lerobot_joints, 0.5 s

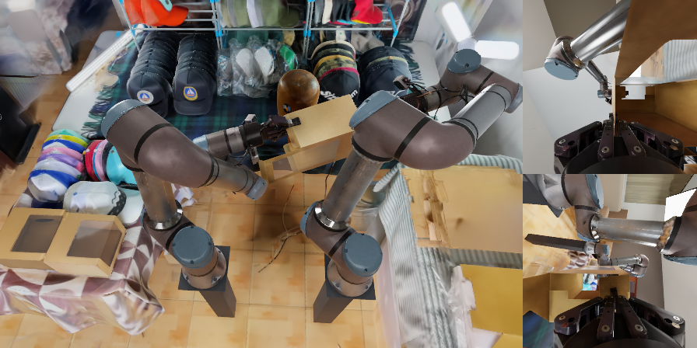R joints 46 -71 83 -19 -64 -95, 388 -275 372, -34 93 -12, -19 6 98, 0. L joints 52 -82 142 -248 -125 -85, 348 -45 394, 29 -95 12, 20 -7 -98, 3. Camera -346 7 1198, 53 5 -85, 5 -100 -2
{"right_j1.pos": 46.3, "right_j2.pos": -71.0, "right_j3.pos": 82.7, "right_j4.pos": -19.1, "right_j5.pos": -64.2, "right_j6.pos": -95.0, "right_grip.pos": 0, "left_j1.pos": 52.4, "left_j2.pos": -82.3, "left_j3.pos": 141.9, "left_j4.pos": -248.0, "left_j5.pos": -125.3, "left_j6.pos": -84.7, "left_grip.pos": 3}

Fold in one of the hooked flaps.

{"right_j1.pos": 47.5, "right_j2.pos": -72.6, "right_j3.pos": 87.3, "right_j4.pos": -22.2, "right_j5.pos": -62.9, "right_j6.pos": -94.6, "right_grip.pos": 0, "left_j1.pos": 52.4, "left_j2.pos": -82.3, "left_j3.pos": 141.9, "left_j4.pos": -248.0, "left_j5.pos": -125.3, "left_j6.pos": -84.7, "left_grip.pos": 0}
